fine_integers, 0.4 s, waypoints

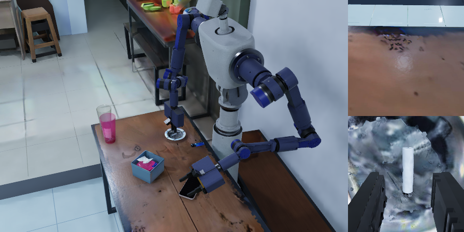R 220 -134 44, 0 -1 -100, 17 -99 1, 20. L 369 425 171, 92 0 -38, 0 -100 0, 82. Camera 804 1474 1305, -28 -78 -56, -94 34 0
22030,-13360,4446,31247,2615,-53,2009,36885,42541,17079,26131,5,17424,8200

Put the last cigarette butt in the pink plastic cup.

21814,-13458,1238,31271,2470,-61,2089,36885,42521,17073,26117,17,17412,8200
